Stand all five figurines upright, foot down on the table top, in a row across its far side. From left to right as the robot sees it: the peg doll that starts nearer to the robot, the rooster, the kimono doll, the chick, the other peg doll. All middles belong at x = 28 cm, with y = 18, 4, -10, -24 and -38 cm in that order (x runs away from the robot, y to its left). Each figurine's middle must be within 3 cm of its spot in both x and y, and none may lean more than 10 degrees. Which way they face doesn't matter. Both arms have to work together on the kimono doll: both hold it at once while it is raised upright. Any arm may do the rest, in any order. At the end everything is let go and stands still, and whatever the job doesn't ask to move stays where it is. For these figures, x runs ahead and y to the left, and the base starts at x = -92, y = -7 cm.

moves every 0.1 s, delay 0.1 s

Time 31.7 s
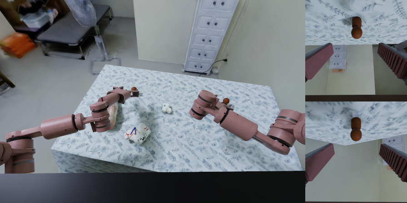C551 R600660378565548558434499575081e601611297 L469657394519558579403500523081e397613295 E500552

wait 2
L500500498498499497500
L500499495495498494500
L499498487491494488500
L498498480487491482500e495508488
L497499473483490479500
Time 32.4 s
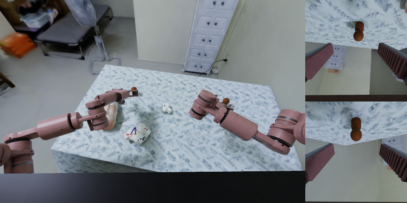C551 R600660378565548558434499575081e601611297 L469656389524564573403521514081e396615292 E500552

L496498468480488478500
L496499466479486478500
L496500465479485479500
L496501463478485481500
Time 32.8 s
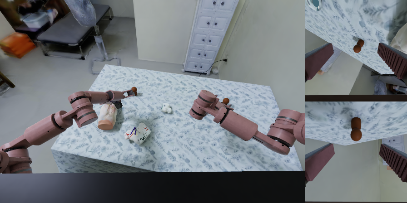C551 R600660378565548558434499575081e601611297 L467656374535574558416552483081e395618286 E500552

L496501462477485482500
L496502462477484484500
L496503463476483485500e504505488
L498504464475483486500e505503491
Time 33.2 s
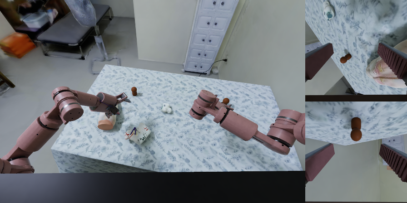C551 R600660378565548558434499575081e601611297 L466657356544581539442559444081e398621279 E500552

L497505466475483488500
L499506467475482490500
L500507469474482491500
L501507473474483492500
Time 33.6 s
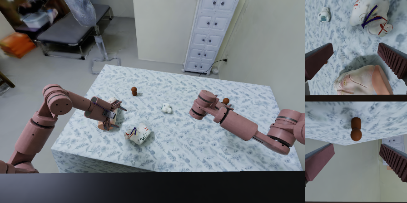C551 R600660378565548558434499575081e601611297 L466660341551584518471537412081e403622275 E500552

L502507476475483494500
L503506483479486497500
L503506488483489498500e505497505
L502504494489493498500e501498503
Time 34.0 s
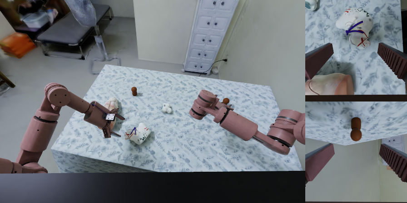C551 R600660378565548558434499575081e601611297 L467664332555584501494505400081e408622275 E500552

L501502497494496500500
L501501499498498500500
hold
hold
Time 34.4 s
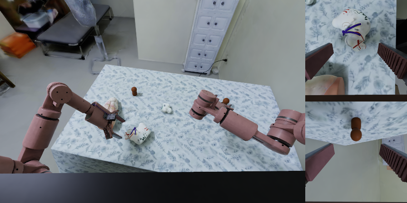C551 R600660378565548558434499575081e601611297 L467664331555583499497500400081e409621276 E500552

hold
L502503500
L505507500
L510514499
L513521499
L513522498
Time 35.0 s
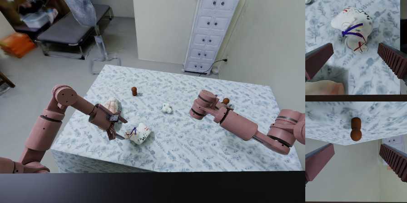C551 R600660378565548558434499575081e601611297 L471670332555583499497501400081e410622274 E500552

L513520498
L511516498
L508513498
L505509499e497500502
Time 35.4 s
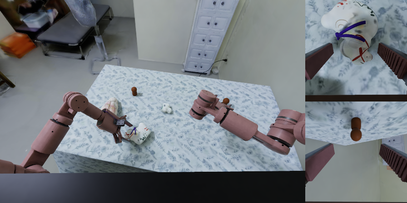C551 R600660378565548558434499575081e601611297 L476677331555583499497501400081e411622273 E500552

L503505500e495500504
L501502500500501500460
L500500500500501500460
L500500500500500500460
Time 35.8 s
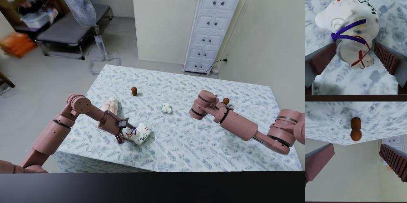C551 R600660378565548558434499575081e601611297 L477679331555583498496500400059e410622273 E500552

L500500500500500500460
L500500500500500500460
L500500500500500500460
hold
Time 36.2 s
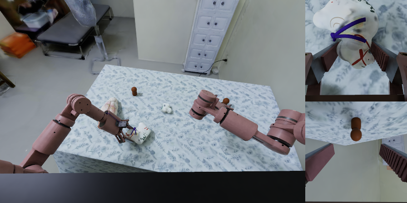C551 R600660378565548558434499575081e601611297 L477679331555583498496500400058e410622274 E500552

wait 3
L500495501
L500489501
L503479509504503500490
L506471515509506499490
L512469529517510499490
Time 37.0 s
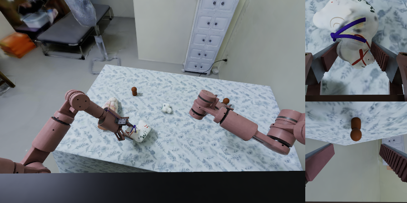C551 R600660378565548558434499575081e601611297 L478671334556583501492507401058e410621277 E500552

L516469541523515500490
L518473548525517502490
L519479553526517503490
L520484554527517504490e493484530
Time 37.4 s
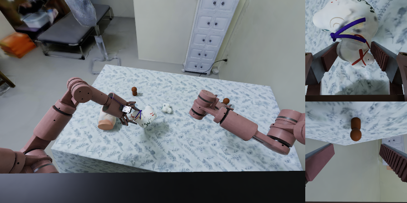C551 R600660378565548558434499575081e601611297 L485660354556581518467541415058e409616287 E500552

L520488554527517505490e494483529
L519493553527517507490
L519496554527516509490
L520499552527515510490
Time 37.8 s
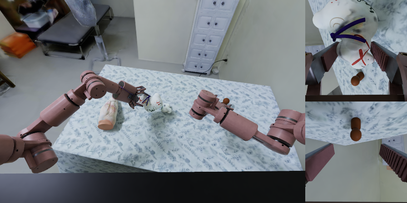C551 R600660378565548558434499575081e601611297 L494657379554576537443565451058e409609298 E500552

L519502551527515511490
L517507546526514513490
L515511541525512513490
L512515529520510512490
